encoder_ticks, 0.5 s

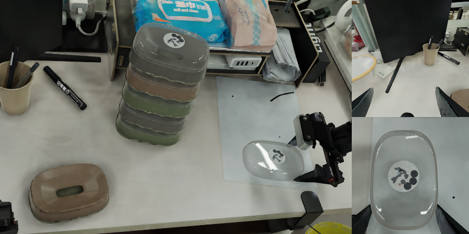R joints -19 113 72 -51 -32 -100, 348 -324 23, 10 51 -85, 99 -17 2, 84. L joints 1 2 1 -5 -6 2, 244 328 143, 98 12 -13, 12 -99 -4, 88. Camera -105 192 772, 59 -27 -76, -17 -96 21
1831,3330,2862,1463,1681,908,84,2056,2066,2059,1993,1977,2074,88

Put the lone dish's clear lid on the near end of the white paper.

1830,3337,2847,1483,1681,907,88,2056,2066,2059,1993,1977,2074,88
